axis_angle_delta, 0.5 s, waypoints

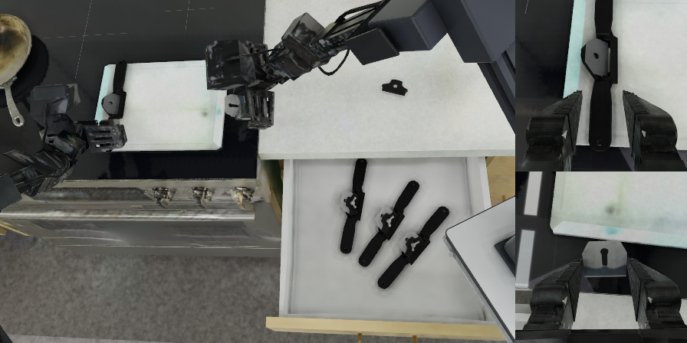R 471 -37 67, 35 50 -79, 91 -39 16, 44. L 575 212 51, 67 -31 -68, -43 -91 0, 39. Camera 2 3 850, 39 -2 -92, -42 -90 -16

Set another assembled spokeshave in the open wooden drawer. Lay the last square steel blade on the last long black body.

right position: 0.0 0.0 0.0; gripper: 4.0
left position: -0.8 0.9 -2.5; rotation: -0.01 0.24 -0.97 2.1; gripper: 4.0
